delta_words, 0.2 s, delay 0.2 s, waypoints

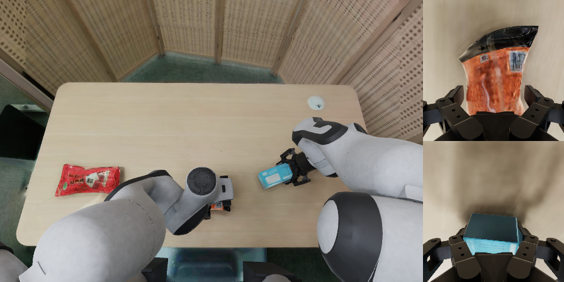R 284 886 205, -44 88 -16, 33 0 -94, 61. L -19 863 104, 1 100 -1, 9 -1 -100, 85. Camera 903, 0 93 36, 100 0 0

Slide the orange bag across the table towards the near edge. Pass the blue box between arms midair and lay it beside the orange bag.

R up 3 near 2 tipaway 0 close 4 L right 1 cw 1
